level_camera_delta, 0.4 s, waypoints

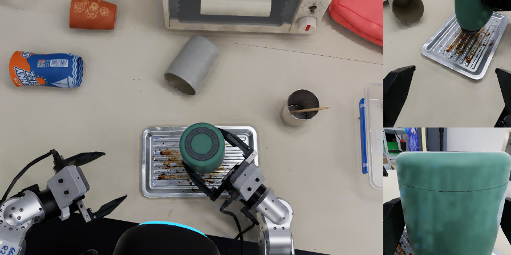R 20 847 176, -75 -13 65, 66 -3 75, 78. L -141 852 127, 80 40 45, 48 1 -88, 81. Camera 940, 0 97 25, 100 0 0

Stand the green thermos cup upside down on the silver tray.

R498497497503501510459 L500500500500500500501
